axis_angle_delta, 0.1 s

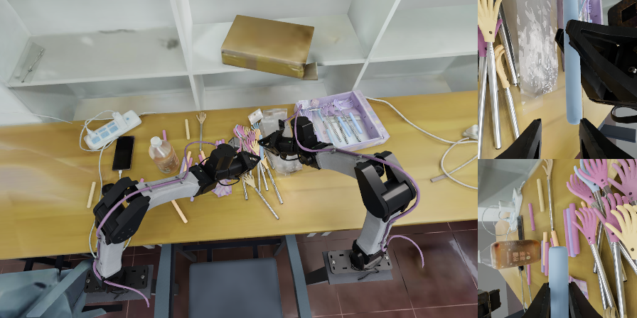R 420 -118 140, 44 76 -48, -7 -51 -86, 11. L 346 -85 144, 43 -78 -47, -2 -52 85, 27. Camera -85 -15 974, 47 -1 -88, -7 -100 -2

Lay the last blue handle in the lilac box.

right position: 1.1 -5.4 -0.2; rotation: -0.97 -0.21 0.10 8.5; gripper: 0.0
left position: -1.3 6.3 2.5; rotation: 0.99 -0.14 0.08 7.9; gripper: 2.8
